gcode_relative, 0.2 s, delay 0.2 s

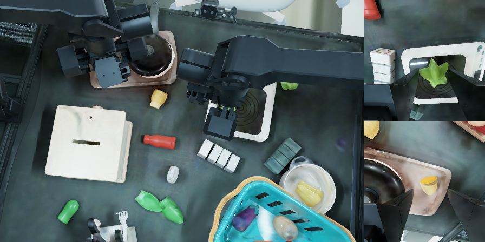R -130 -222 66, -4 -12 -99, 43 -90 9, 58. L -63 67 71, 0 1 -100, -99 17 0, 43. Camera 147 -3 768, -23 -3 -97, -13 99 0

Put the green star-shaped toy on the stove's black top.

T1 G91 G1 X0.0 Y0.0 Z0.0 A0.0 B0.0 C0.0 S58.4
T2 G91 G1 X-0.8 Y10.4 Z-2.1 A0.1 B0.0 C-1.5 S37.7
